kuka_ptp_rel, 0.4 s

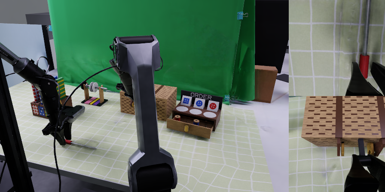R joints 35 112 -81 -32 40 58, 437 -95 106, 55 -3 -83, -7 -100 0, 20. L joints -39 97 -42 -14 34 61, 198 96 17, 1 -20 -98, -100 -3 0, 27. Camera -370 -413 490, 87 31 -39, 34 -94 0

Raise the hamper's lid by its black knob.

R: PTP_REL {A1 0.19, A2 -0.23, A3 0.08, A4 -0.18, A5 0.17, A6 0.17}
R: GRIP(13.9)
L: PTP_REL {A1 -0.35, A2 -6.05, A3 -4.04, A4 3.36, A5 9.18, A6 -4.19}
L: GRIP(27.8)
